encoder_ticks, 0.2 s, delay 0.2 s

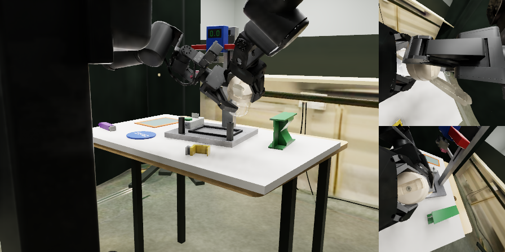R joints 19 -89 43 -137 -93 -13 -16, 254 -201 177, 52 49 -70, 11 -85 -52, 83. L joints -20 18 -82 -113 -29 50 -11, 278 -182 146, 48 -67 -57, -79 -4 -62, 71. Camera -553 -718 276, 73 65 -21, 67 -75 0
2260,1031,2542,490,995,1902,1863,83,1820,2250,1117,762,1724,2614,1918,71

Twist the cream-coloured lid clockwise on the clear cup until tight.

2276,1043,2546,449,687,1801,1915,68,1821,2248,1116,761,1723,2616,1917,56
